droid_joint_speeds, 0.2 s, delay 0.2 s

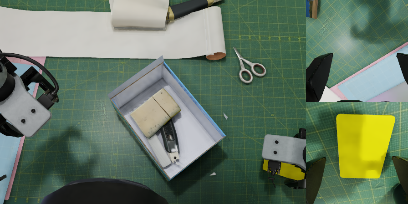R joints -88 -97 117 -8 29 14 41, 178 -321 29, -2 0 -100, 97 -25 -2, 80. L joints -108 87 -95 2 -27 -20 -89, 237 197 152, -18 -19 -97, -76 65 1, 81. Camera 110 -22 695, 28 1 -96, 3 -100 0

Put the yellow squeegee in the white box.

[0.02, -0.01, -0.03, -0.03, -0.01, 0.03, 0.01, 0.00, 0.00, 0.00, 0.00, 0.00, 0.00, 0.00, 0.00, 0.00]
